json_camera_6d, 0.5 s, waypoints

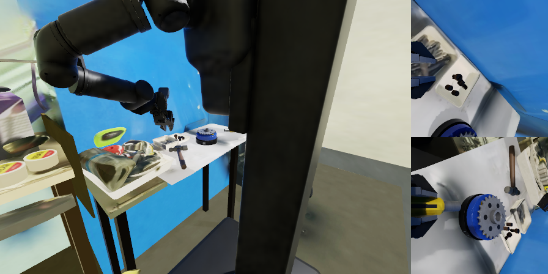R 166 -51 1063, -70 71 -2, -31 -28 91, 26. L -191 -47 937, 0 41 91, 100 0 -1, 19. Camera 393, 0 -94 -35
{"right": {"position": [0.166, -0.051, 1.063], "rotation": [-0.641, -0.642, -0.421, -0.314, -0.282, 0.907], "gripper": 0.026}, "left": {"position": [-0.191, -0.047, 0.937], "rotation": [0.004, -0.910, 0.414, 1.000, 0.002, -0.006], "gripper": 0.019}}

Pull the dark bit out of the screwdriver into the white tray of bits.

{"right": {"position": [0.212, -0.073, 1.112], "rotation": [-0.685, -0.609, -0.400, -0.228, -0.342, 0.912], "gripper": 0.000}, "left": {"position": [-0.191, -0.047, 0.937], "rotation": [0.005, -0.911, 0.413, 1.000, 0.002, -0.007], "gripper": 0.020}}
